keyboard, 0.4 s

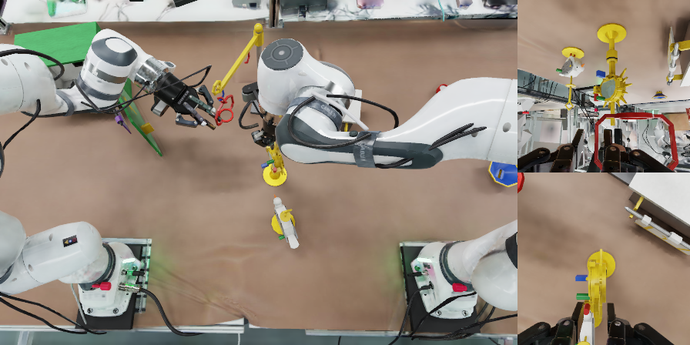R 33 773 344, 0 100 -1, 93 0 36, 26. L -142 770 411, 79 39 -48, 52 0 86, 22. Camera 1051, -2 95 32, 100 2 0

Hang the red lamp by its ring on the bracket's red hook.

R> x1
